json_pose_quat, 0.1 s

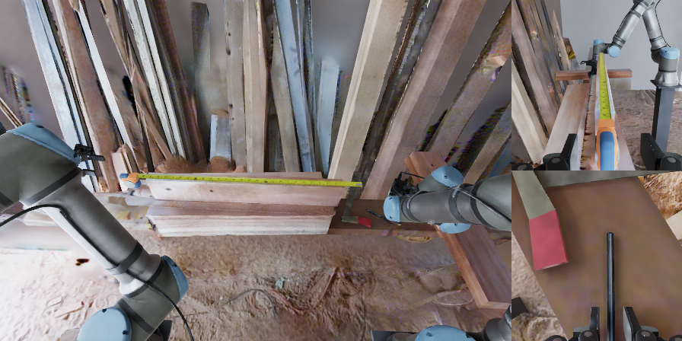R 487 -469 72, 13 20 -97, 87 -49 1, 24. L 465 575 351, -2 -99 -15, -100 2 0, 58. Camera -86 39 994, 65 3 -76, 4 -100 0
{"right": {"position": [0.487, -0.469, 0.072], "rotation": [0.055, -0.858, -0.500, -0.109], "gripper": 0.024}, "left": {"position": [0.465, 0.575, 0.351], "rotation": [0.465, 0.532, -0.542, 0.455], "gripper": 0.058}}

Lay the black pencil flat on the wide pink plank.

{"right": {"position": [0.487, -0.468, 0.070], "rotation": [0.055, -0.857, -0.500, -0.108]}}
